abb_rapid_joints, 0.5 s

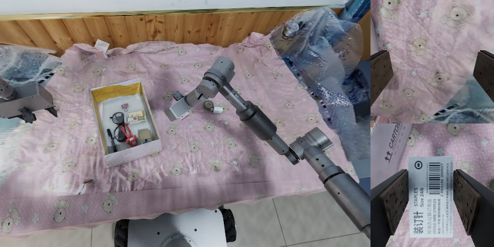R joints 158 -94 -109 -76 37 101 18, 523 -19 181, 32 20 -93, 58 -81 2, 37. L joints 41 40 -50 -96 -79 89 118, 506 473 197, 8 4 -100, -27 96 1, 75. Camera 153 27 872, 40 -9 -91, -7 -100 6
T_ROB_R: MoveAbsJ [158.4,-93.6,-109.2,-76.0,37.4,101.0,18.2], vmax, fine, tool0;
T_ROB_R: g_MoveTo 37.5;
T_ROB_L: MoveAbsJ [40.7,39.8,-50.0,-96.1,-79.0,88.6,118.3], vmax, fine, tool0;
T_ROB_L: g_MoveTo 74.7;

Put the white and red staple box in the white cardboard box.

T_ROB_R: MoveAbsJ [160.9,-101.1,-104.0,-68.8,37.0,99.6,-6.2], vmax, fine, tool0;
T_ROB_R: g_MoveTo 32.7;
T_ROB_L: g_MoveTo 74.3;
